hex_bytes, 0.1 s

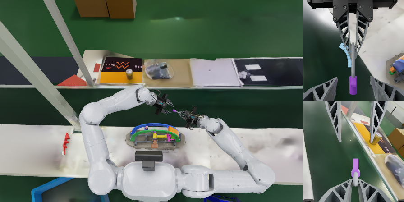R 164 1038 556, -68 43 60, 42 -44 79, 5. L 104 1018 575, 76 65 -4, -42 44 -79, 39. Camera 1317, -2 85 53, 100 2 0

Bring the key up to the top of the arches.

7FB803800800800800FFF8097F88528207EB7FDBA7
